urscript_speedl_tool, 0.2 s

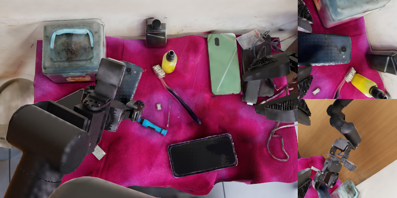R 163 618 157, -96 20 -19, -2 64 77, 82. L -73 883 219, 17 87 47, 94 0 -35, 66. Camera 912, 0 97 23, 100 0 0

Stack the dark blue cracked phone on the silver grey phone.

speedl(in_tool([0.000, 0.000, 0.000, 0.00, 0.00, 0.00]), a=5) # right
rq_move(0) # right
speedl(in_tool([-0.031, -0.006, -0.030, -0.12, 0.03, 0.27]), a=5) # left
rq_move(95) # left
